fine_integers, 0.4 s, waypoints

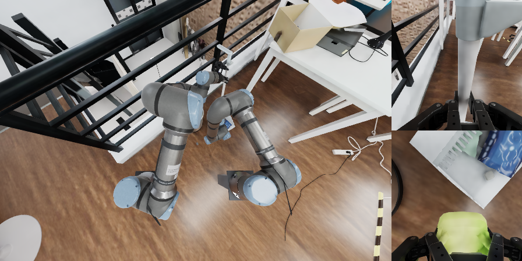R 477 -219 104, -1 0 -100, -34 -94 0, 71. L 752 -242 614, 52 -64 -56, -70 -70 14, 21. Camera 78 -7 1322, 33 0 -94, -1 -100 0
47719,-21859,10365,30930,-5338,-128,7127,75221,-24203,61356,22705,-8524,11112,2055

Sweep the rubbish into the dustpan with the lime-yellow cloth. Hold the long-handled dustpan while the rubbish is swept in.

45607,-13141,9788,29236,-11470,-20,6101,75220,-24192,61329,22705,-8526,11113,38
